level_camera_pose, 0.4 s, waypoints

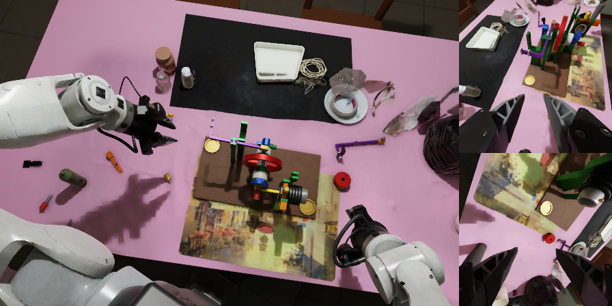R 321 785 82, 9 92 39, -38 -33 86, 66. L -154 755 313, 54 84 7, 12 0 -99, 33. Camera 960, 0 95 33, 100 0 0
R580696271509592539462467586066 L462689328554584507512500401033

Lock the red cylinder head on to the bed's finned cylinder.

R585702280527587541431488571067 L462689328554584507512500401034
